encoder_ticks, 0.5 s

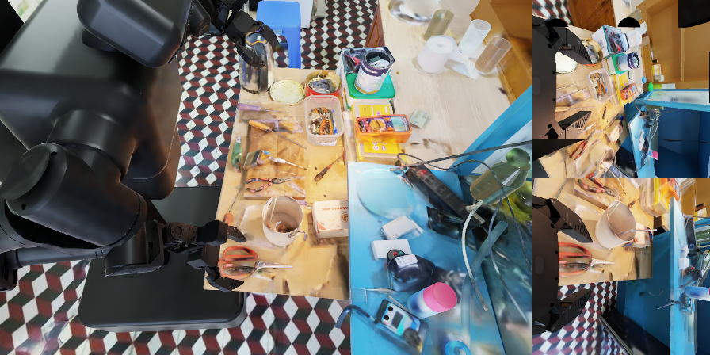R joints 67 -2 13 -139 -1 23 -13, 183 -175 90, 67 -1 -74, -5 -100 -3, 108. L joints 35 11 61 -135 6 38 -74, 276 444 281, 76 -32 -57, -40 -91 -2, 108. Camera 230 -412 929, 1 52 -85, 100 -2 0
2806,2028,2196,471,2042,2306,1895,108,2441,2168,2740,513,2122,2477,1205,108

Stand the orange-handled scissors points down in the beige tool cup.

2774,1991,2272,531,2014,2281,1773,108,2441,2168,2740,513,2122,2477,1205,108
